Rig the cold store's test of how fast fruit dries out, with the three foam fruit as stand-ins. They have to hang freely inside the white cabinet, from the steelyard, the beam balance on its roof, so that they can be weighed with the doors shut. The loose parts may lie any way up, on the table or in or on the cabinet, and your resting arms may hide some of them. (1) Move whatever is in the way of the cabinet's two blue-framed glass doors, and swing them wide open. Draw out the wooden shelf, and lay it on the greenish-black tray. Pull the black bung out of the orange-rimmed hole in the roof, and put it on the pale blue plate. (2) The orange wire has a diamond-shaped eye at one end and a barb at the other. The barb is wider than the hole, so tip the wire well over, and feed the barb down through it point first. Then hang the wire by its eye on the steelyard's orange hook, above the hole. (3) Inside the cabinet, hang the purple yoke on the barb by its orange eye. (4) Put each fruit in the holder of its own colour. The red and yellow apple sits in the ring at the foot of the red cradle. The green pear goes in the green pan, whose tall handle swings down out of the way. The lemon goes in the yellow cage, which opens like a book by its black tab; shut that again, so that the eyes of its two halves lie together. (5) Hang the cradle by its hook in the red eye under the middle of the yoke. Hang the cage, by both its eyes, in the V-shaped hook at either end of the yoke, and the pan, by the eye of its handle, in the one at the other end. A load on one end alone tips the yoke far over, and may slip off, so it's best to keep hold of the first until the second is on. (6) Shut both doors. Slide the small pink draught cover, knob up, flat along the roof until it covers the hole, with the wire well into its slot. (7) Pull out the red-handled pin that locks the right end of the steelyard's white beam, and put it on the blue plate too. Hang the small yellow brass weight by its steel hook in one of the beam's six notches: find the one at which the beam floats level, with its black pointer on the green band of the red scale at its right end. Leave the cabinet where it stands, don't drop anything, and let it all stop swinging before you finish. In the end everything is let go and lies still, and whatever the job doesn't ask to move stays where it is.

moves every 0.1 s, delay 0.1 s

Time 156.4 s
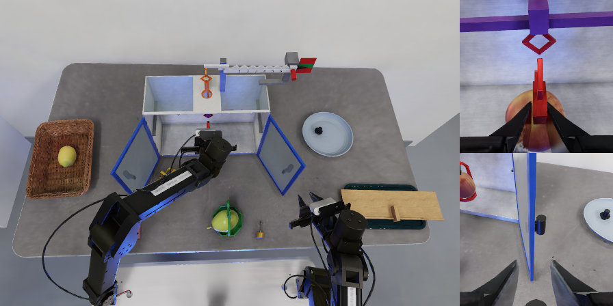C565 R570703312475549583596501529030 L498717367495552585600501505012

L500501512499501503490
L500503511
L500506509
L500509507
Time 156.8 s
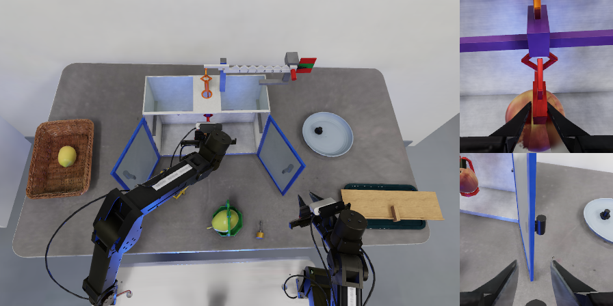C565 R570703312475549583596501529030 L498716372495552586600502505012

L501507504
L501505504
L501504505
L501505505
